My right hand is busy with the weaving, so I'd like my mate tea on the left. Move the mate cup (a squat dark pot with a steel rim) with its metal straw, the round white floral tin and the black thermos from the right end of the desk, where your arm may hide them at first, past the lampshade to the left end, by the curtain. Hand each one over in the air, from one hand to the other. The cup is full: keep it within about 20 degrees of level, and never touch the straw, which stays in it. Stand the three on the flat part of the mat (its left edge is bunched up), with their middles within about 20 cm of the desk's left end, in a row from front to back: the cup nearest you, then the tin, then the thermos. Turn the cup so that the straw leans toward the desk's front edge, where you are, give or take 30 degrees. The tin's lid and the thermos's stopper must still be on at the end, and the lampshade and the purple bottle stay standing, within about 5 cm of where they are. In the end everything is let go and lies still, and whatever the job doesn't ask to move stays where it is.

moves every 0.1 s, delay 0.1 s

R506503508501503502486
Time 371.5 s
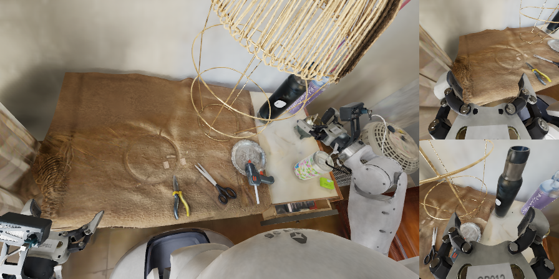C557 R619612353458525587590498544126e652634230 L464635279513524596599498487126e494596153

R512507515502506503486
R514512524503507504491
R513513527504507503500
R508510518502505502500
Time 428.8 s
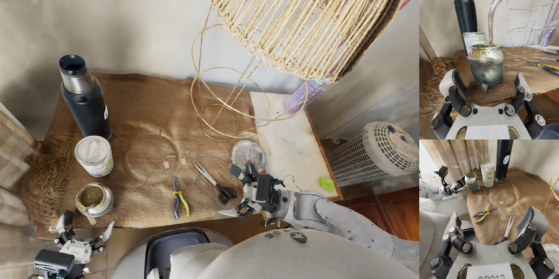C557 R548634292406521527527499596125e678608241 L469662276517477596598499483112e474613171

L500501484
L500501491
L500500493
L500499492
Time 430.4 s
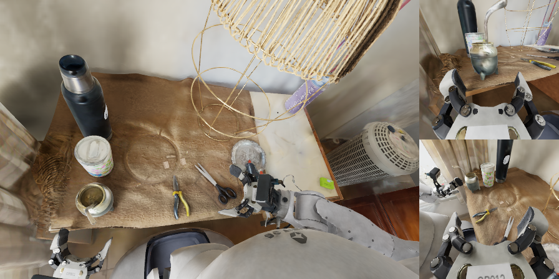C557 R548634292406521527527499596125e678608241 L469662266517477596598499483112e474609166

hold
hold
hold
hold
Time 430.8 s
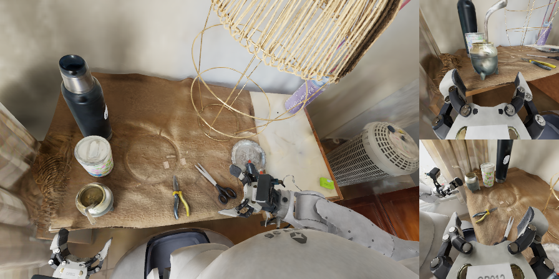C557 R548634292406521527527499596125e678608241 L469662266517477596598500483112e474609166

hold
hold
hold
hold
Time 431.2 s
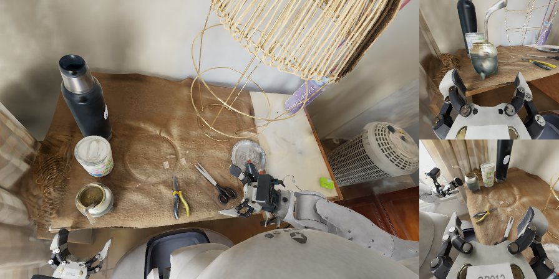C557 R548634292406521527527499596125e678608241 L469662266517477596598500483112e474609166

done
